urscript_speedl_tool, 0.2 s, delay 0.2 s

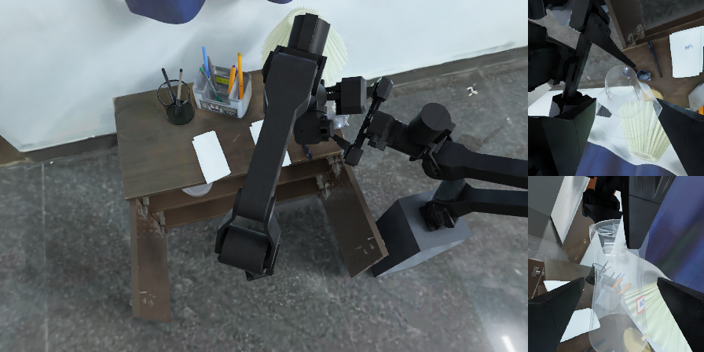R 152 664 447, -92 -7 39, 37 -50 78, 86. L 123 626 431, 40 84 36, -92 37 16, 63. Camera 900, 1 91 41, 100 -1 0

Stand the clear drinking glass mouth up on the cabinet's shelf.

speedl(in_tool([0.001, 0.000, 0.004, -0.02, -0.01, 0.02]), a=5) # right
rq_move(119) # right
speedl(in_tool([0.000, 0.000, 0.000, 0.00, 0.00, 0.00]), a=5) # left
rq_move(189) # left
